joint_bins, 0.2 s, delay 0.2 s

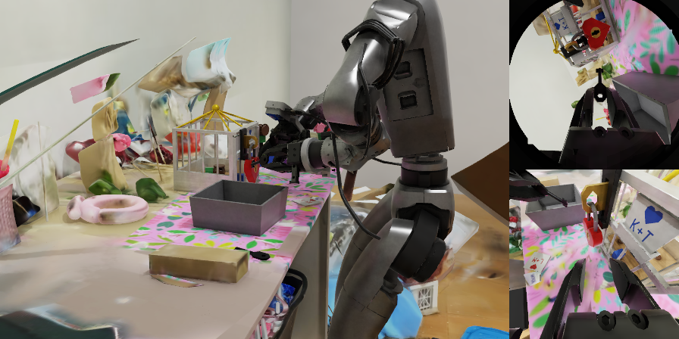R joints -11 -11 3 -1 -12 13 60, 253 -47 62, 37 77 -52, 90 -44 -1, 34. L joints -30 59 -107 -29 51 79 30, 215 107 99, 92 -32 -22, -6 44 -90, 17. Camera -66 1226 368, 26 -94 -24, -96 -26 0

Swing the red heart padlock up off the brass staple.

128 128 128 128 128 128 128 106 128 128 128 128 129 128 126 0
